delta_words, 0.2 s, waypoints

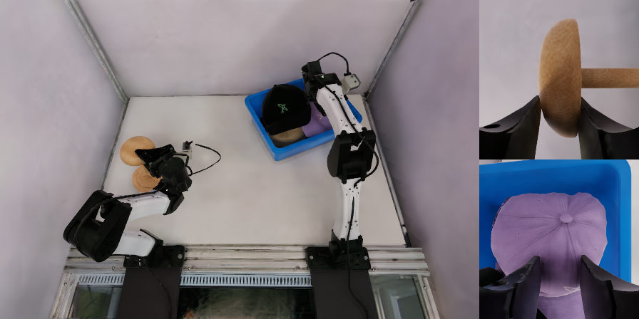R 320 781 694, 66 64 39, 39 16 -91, 36. L -345 754 472, -68 3 74, -3 100 -7, 35. Camera 965, -2 86 51, 100 3 0

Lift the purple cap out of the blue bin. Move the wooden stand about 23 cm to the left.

R left 3 up 35 near 1 tipaway 5 cw 2 tipright 8 close 36 L left 33 up 9 away 2 tipaway 3 ccw 4 tipright 1 close 35
